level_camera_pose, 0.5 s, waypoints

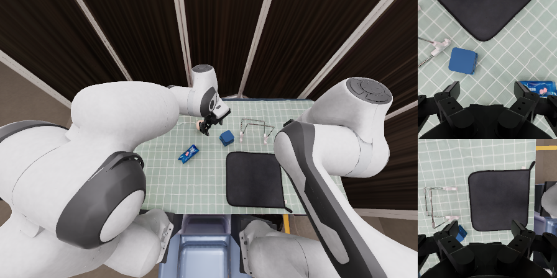R 275 534 188, 1 100 3, -9 3 -100, 85. L 30 701 348, 15 97 -21, -73 -3 -68, 85. Camera 858, 0 92 39, 100 -1 0
R569634297501600503491503400085 L507675337515597479427497432085

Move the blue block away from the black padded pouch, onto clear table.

L525693343517594470414499449085
